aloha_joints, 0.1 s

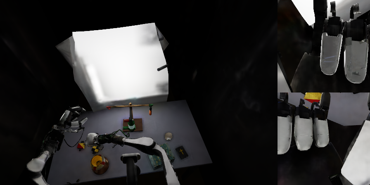R joints -19 -131 112 38 -14 -122, 388 289 41, -46 17 -87, -35 -94 0, 66, tips 41 113 69, 43 20 77, 27 72 3, 40 72 -13, 54 69 -27. L joints 61 -29 69 -10 -67 -18, 469 291 374, 20 -98 4, 95 21 23, 39, tips 29 -96 68, 27 -31 71, 28 -67 7, 43 -64 -4, 59 -60 -15. Camera -71 -33 1175, 65 -4 -76, -9 -100 -3
[1.057, -0.510, 1.198, -0.183, -1.175, -0.311, 0.42, 0.029, -0.096, 0.068, 0.027, -0.031, 0.071, 0.028, -0.067, 0.007, 0.043, -0.064, -0.004, 0.059, -0.060, -0.015, -0.323, -2.278, 1.950, 0.659, -0.244, -2.132, 0.71, 0.041, 0.113, 0.069, 0.043, 0.020, 0.077, 0.027, 0.072, 0.003, 0.040, 0.072, -0.013, 0.054, 0.069, -0.027]

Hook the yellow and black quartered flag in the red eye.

[1.057, -0.510, 1.198, -0.183, -1.175, -0.311, 0.48, 0.029, -0.095, 0.068, 0.027, -0.031, 0.071, 0.028, -0.067, 0.007, 0.043, -0.064, -0.004, 0.059, -0.060, -0.015, -0.329, -2.315, 1.997, 0.707, -0.248, -2.178, 0.77, 0.041, 0.113, 0.069, 0.043, 0.021, 0.077, 0.027, 0.072, 0.003, 0.040, 0.072, -0.013, 0.054, 0.069, -0.027]
